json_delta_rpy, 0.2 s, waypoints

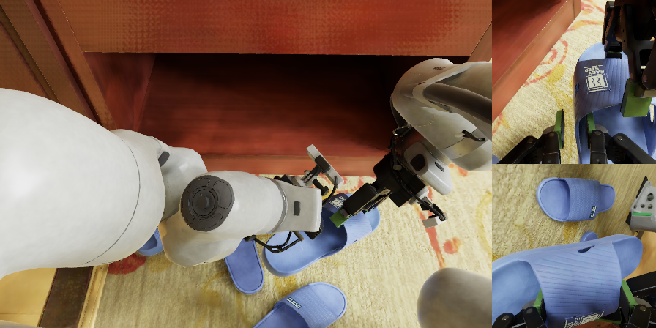R 251 -168 177, -28 62 -74, -41 62 67, 82. L 283 -105 183, 36 -55 -75, -86 -50 -5, 29. Camera -46 47 801, 58 -4 -81, -6 -100 0

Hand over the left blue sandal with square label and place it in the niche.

{"right": {"position": {"x": 2.1, "y": -0.8, "z": -0.8}, "rotation": {"roll": -0.1, "pitch": -0.1, "yaw": -0.1}, "grip": 0.48}, "left": {"position": {"x": -6.4, "y": 6.7, "z": 5.7}, "rotation": {"roll": 0.2, "pitch": 0.0, "yaw": -0.2}}}
